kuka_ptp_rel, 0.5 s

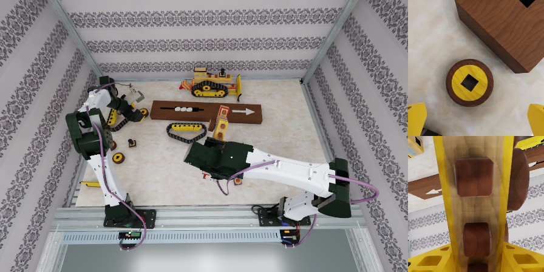R joints 71 87 80 -63 48 -101, 220 -40 233, 78 -2 -62, 18 96 20, 31. L joints 16 129 105 -51 28 59, 495 343 56, 31 -39 -87, -76 -65 2, 84. Camera -102 2 848, 49 1 -87, -1 -100 -1

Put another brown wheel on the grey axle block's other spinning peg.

R: GRIP(0.0)
L: PTP_REL {A1 -1.56, A2 3.60, A3 -1.07, A4 5.03, A5 -0.79, A6 -1.74}
L: GRIP(84.8)
